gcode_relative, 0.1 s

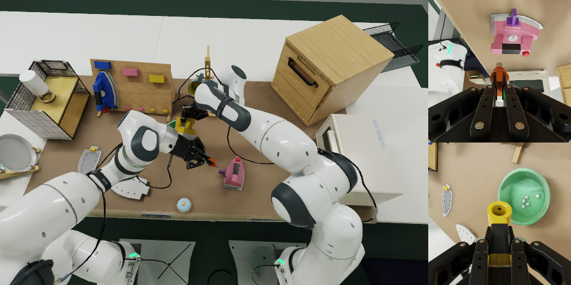R 548 114 186, -7 61 -79, 23 -76 -61, 25. L 340 2 225, -9 -76 -65, 99 -12 0, 9. Camera -28 -24 1046, 48 1 -88, 3 -100 1

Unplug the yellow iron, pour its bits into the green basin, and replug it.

T1 G91 G1 X5.4 Y-17.3 Z-2.7 A1.0 B-5.5 C5.1 S0.2
T2 G91 G1 X0.0 Y0.0 Z0.0 A0.0 B0.0 C0.0 S0.3
